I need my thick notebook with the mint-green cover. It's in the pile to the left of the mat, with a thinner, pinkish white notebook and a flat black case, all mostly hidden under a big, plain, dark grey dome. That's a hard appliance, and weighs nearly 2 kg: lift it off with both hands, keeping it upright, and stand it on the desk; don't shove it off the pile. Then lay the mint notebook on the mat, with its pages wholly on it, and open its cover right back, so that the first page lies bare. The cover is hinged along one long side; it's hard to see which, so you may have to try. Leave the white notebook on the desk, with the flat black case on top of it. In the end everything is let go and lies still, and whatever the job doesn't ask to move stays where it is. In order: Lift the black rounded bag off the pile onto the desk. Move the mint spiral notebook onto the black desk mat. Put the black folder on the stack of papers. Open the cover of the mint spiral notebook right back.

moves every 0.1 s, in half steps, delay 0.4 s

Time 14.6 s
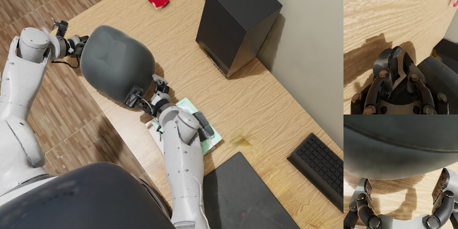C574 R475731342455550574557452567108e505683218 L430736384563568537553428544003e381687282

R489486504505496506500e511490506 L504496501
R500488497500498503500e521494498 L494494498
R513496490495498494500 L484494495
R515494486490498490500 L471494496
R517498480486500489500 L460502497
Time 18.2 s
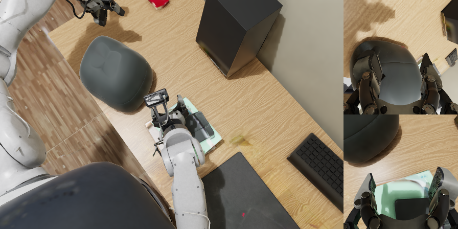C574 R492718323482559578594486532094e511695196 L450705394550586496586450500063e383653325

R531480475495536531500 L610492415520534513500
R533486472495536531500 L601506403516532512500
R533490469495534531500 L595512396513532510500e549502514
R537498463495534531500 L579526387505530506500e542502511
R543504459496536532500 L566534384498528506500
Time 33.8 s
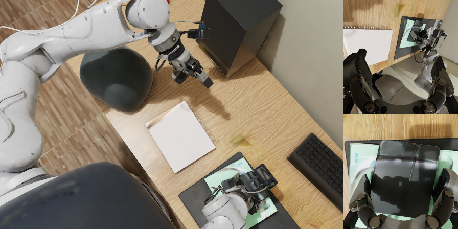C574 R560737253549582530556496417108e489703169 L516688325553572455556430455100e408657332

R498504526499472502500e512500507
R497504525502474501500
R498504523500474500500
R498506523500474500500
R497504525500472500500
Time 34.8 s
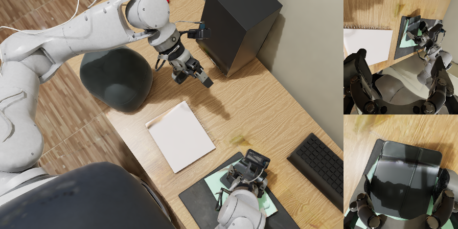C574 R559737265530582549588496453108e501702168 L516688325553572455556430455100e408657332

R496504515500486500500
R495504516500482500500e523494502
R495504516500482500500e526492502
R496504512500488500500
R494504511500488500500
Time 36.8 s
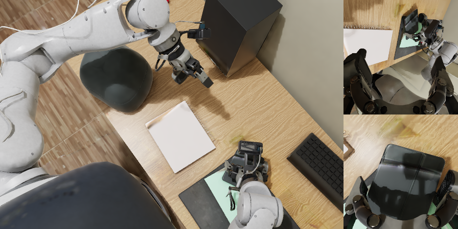C574 R558737274510582556599497487120e513699171 L516688325553572455556430455100e408657332

R509500502497518500500
R518500503494536501500
R511500506496536502500
R507502508498530503500
R501512506499516502500
R496516505
R496516499
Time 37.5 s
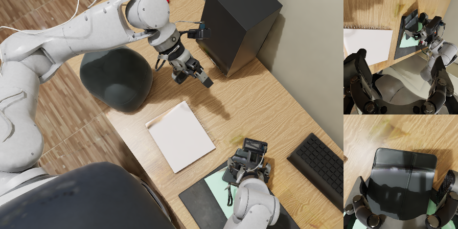C574 R561737274519584551596496471120e511699174 L516688325553572455556430455100e408657332

R498512499
R498506499499500502473
R498502499499500502473e509498494
R498502499500500500477e509498494
R500502500500500500477
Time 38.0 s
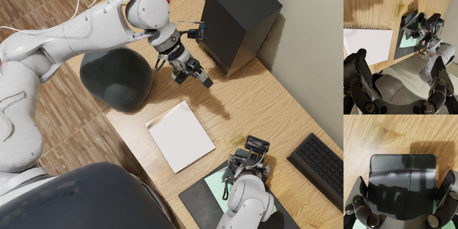C574 R562740275524584549592496462120e509700176 L516688325553572455556430455100e408657332

R500502500500500500477
R500492500
R500484500
R500470500
R502458504
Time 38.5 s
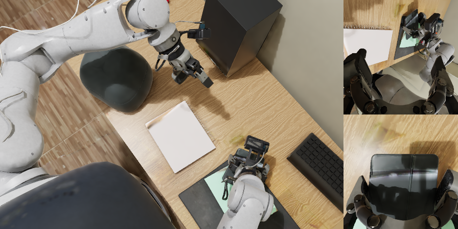C574 R561740275523584549592497462117e509700176 L516688325553572455556430455100e408657332

R505468504
R504482505
R502492504
R502492504
R502494504
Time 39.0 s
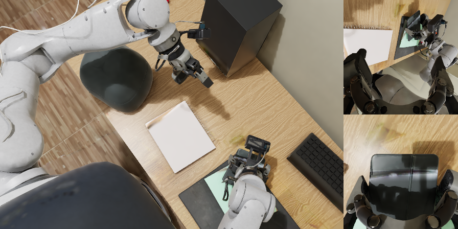C574 R561737274523585548592497462117e510700176 L516688325553572455556430455100e408657332

R502494504
R500494503
R502496501
hold
hold
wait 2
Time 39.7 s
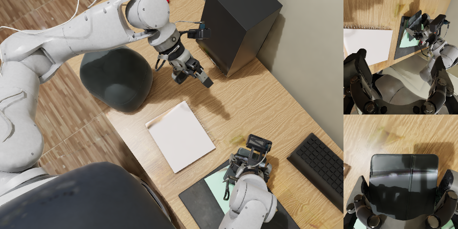C574 R561735275523584549592497462117e510699177 L516688325553572455556430455100e408657332

R487500510
R476500519500496500490
R453500540500492500490
R439500552500490500490
R417500565499488502490
R407500568499488502490
R397504568502486501490
R395506564502486501490
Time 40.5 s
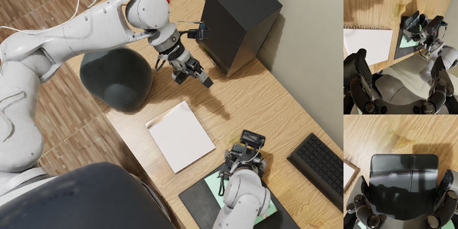C574 R556734280522584549593496464117e509699179 L516688325553572455556430455100e408657332

R388514557499486502490
R384516556499486502490
R387518548500488500490
R393516543500488500490
R419514529499492502490e484496518
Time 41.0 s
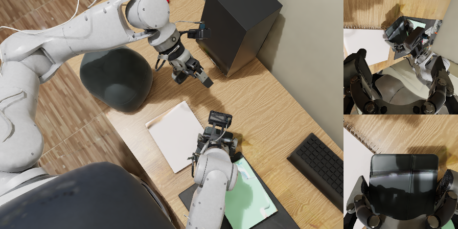C574 R533735296517584552597496475116e503699189 L516688325553572455556430455100e408657332

R443510520499494502490e495496514
R476512509
R492518504
R500516500
R498514499
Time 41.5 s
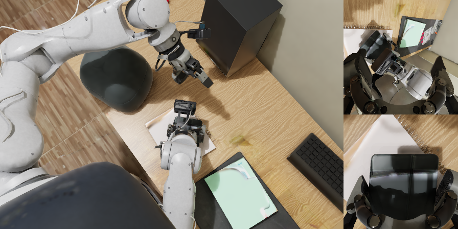C574 R509739306512584553599497483116e496698195 L516688325553572455556430455100e408657332

R497508498500500500514
R497504498500500500505
R497504498
R498504499
R498504496
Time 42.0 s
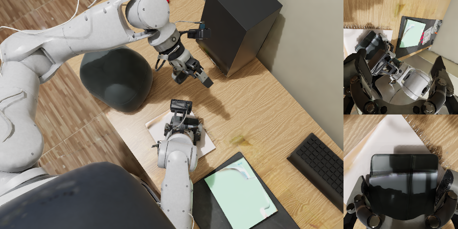C574 R508742307511584553599496484116e496698196 L516688325553572455556430455100e408657332

R500502497
R498492499
R498482499
R499458502e519496504
R502440504e524494511
R506456505
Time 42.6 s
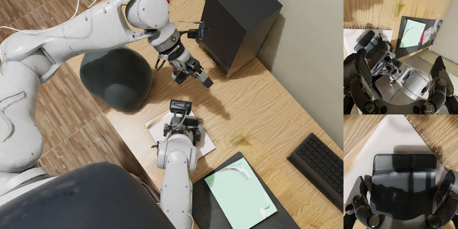C574 R507742307511584553599496484120e496698196 L516688325553572455556430455100e408657332

R502482504
hold
hold
hold
R510494493502504501500
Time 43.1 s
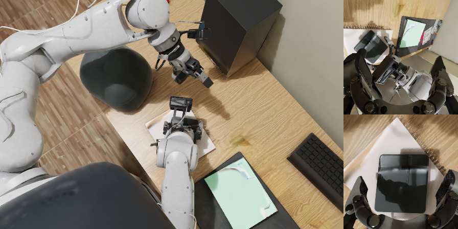C574 R507734307511584553599496484120e498697197 L516688325553572455556430455100e408657332

R521490485503508502500
R541484468506518502500
R555478456509524502500
R575470439512530501500
R590464425513536502500 Le497484508
R598460418514540501500 L505504494500502500500e502486507
R598460418516542502500 L511506488
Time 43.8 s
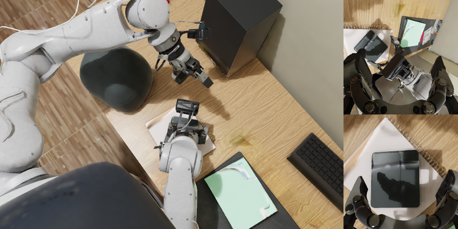C574 R513731303515582555597498476120e499699192 L516688325553572455556430455100e408657333

R598460418515540504500 L525510473498506499500
R601460418514540501500 L533514462498508499500
R598458418514540501500 L542520447497510498500
R598460418516540502500 L550522435497510498500
R598458418516542502500 L559534420497514498500
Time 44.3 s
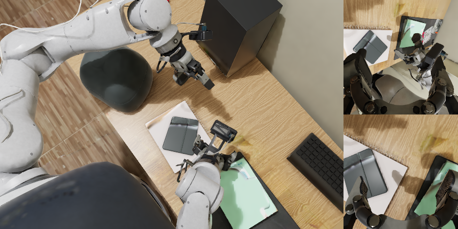C574 R535720285532576557584505446120e499702178 L518689323553572454555430454100e409657333

R598458418516542502500 L567542410497516498500
R597456420514540501500 L568556401494516498500
R598458418514540501500 L565562399494516498500
R597458420516540502500 L562574396496516499500
R597456420516540502500 L559578397497516498500
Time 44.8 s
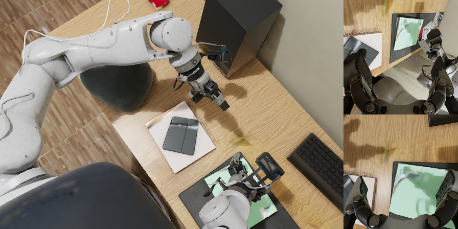C574 R557711267549569553562515423120e497702169 L528694311550570449550429451100e419662331

R582460433513534502500 L550576405497516498500
R568466446512528501500e505500534 L542572417496514499500
R549476464507520500500e497500535 L533560435497508500500
R533486475506514502500 L525550446498506499500e537518457
R516492489504506501500 L517536463498506499500e527514467
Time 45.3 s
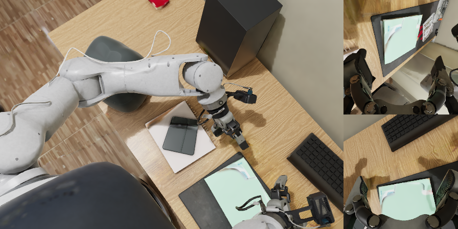C574 R582700245566564540529528408120e498702170 L545713283543567439540426446100e439671321

R506498495 L511526471
L508512489
Re492500511 L504504495
Re492500511
hold
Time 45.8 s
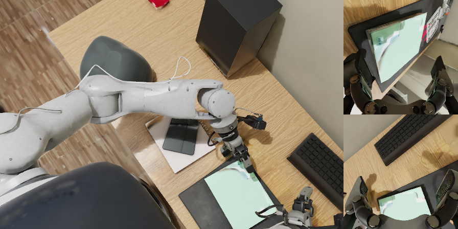C574 R591695238570562535517533407120e499702174 L552725270539566435535425444100e449675311

hold
hold
hold
hold
hold
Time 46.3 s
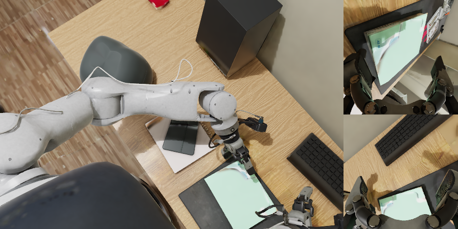C574 R591695238570562535516534407120e498702176 L553726269538565435535424445100e450676310

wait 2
L502516497
L506532489
L506532482
L507526478
L507514480
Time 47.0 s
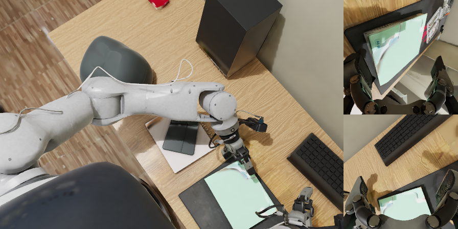C574 R591695238570562535516534407120e498702176 L553726268539565435535424445100e450676310

L506508482
L504496488
L502488491
L502480494
L502474494
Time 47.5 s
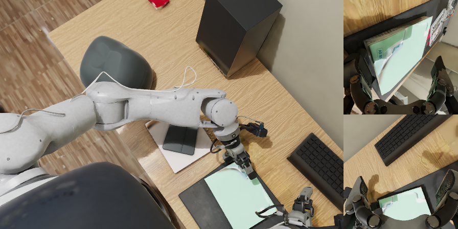C574 R591695238570562535516534407120e498702176 L555732265539565435535424445100e452677307

L504474491
L508476489
L511480486
L513482482
L513484482
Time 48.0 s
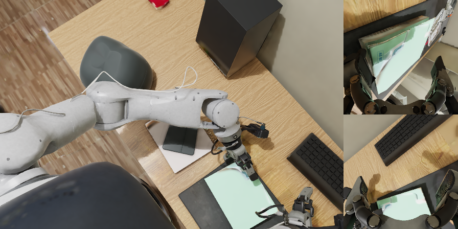C574 R591695238570562535516533407120e498702176 L555730264538566436536425444100e453676307

L510490487
L507492488
L508490486
L511490486
L510492487
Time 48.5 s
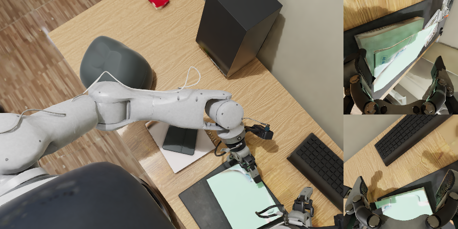C574 R591695238570562535516533407120e498702176 L557727263539566435535425444100e454675306

L504494491
L502494491
L500496493
L500496493
L500496493
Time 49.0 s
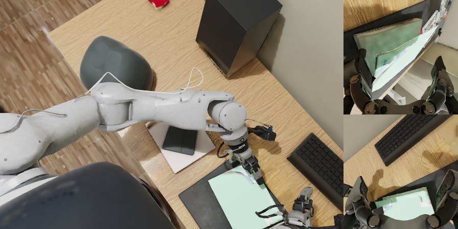C574 R591695238570562535516533407120e498702176 L559726261539566435536425445100e456675305

L500496493
L502496494
hold
hold
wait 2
L496492499498502499500
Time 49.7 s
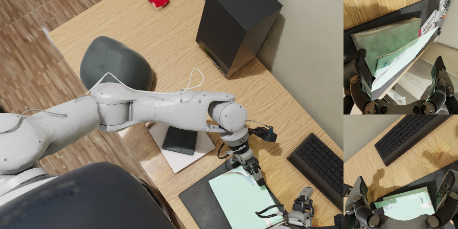C574 R591695238570562535516533407120e498702176 L559725260539565435535424445100e456675305

L492482497495506496500
L485468494491508496500
L479462495489510494500
L472454491488512493500
L464452491486514492500
L457452488484516491500
L451456486483516493500
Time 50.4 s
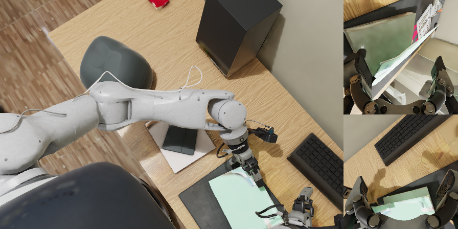C574 R591695238570562535516533407120e498702176 L557721259537561430531421447100e455675306

L446464482490508497500
L444470481
L441478472500502500500
L441486466
L439496462501502496500
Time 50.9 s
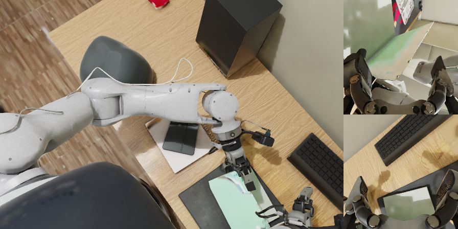C574 R591695238570562535516533407120e498702176 L548709255531549419519413454100e450676310

L436502462503504492500
L455506477504504495500
L456514475504504495500
L450522470505504494500
L458520476502504497500
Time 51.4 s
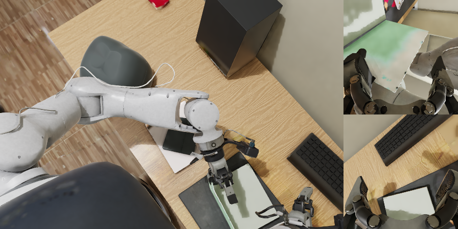C574 R591695238570562535516533407120e498702176 L533704246530548418515412455100e437680312

L460526480507504498500
L454536478512504497500
L446546472514506498500e463512490
L453550476512506497500e467512488
L461550479511506498500
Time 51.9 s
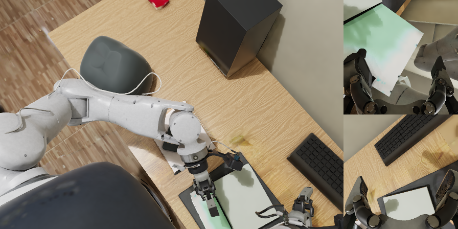C574 R591695238570562535516533407120e498702176 L522707239530549418509413452100e428683312

L466552485511504498500
L474546488510504497500
L477542491508504499500
L485534496506502502500
L490532500
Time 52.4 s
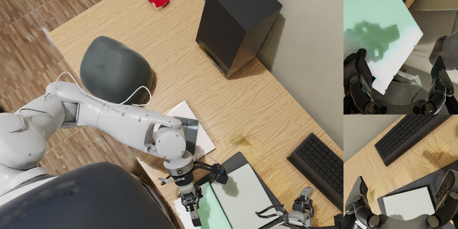C574 R591695238570562535516533407120e498702176 L513716234528556422504418443100e421685311

L496524502
L496520502
L496498505
L496480509
L499450522
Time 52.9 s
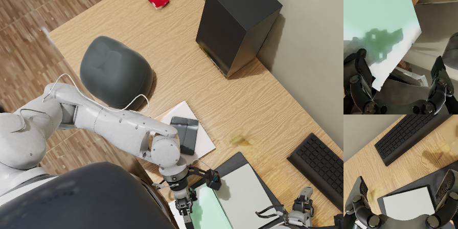C574 R591695238570562535516533407120e498702176 L509725232527559424501421439100e419685310

L503430532
L511418543e504486518
L513414547e509486519
L514424545
L513436540
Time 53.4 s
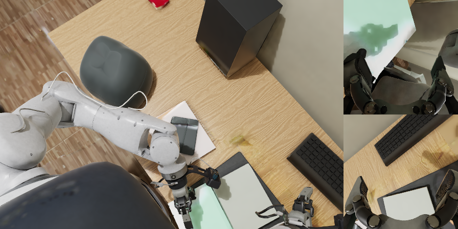C574 R591695238570562535516533407120e498702176 L508720233526560424502421439100e419684311

L507468525
L503490512
L499502504
L499502504
L499502504
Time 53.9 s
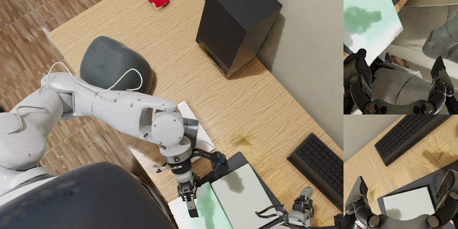C574 R591695238570562535516533407120e498702176 L510701242526560424502421439100e421680316

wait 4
L498524489
L497546478
L491564466
L490566463
L489564464
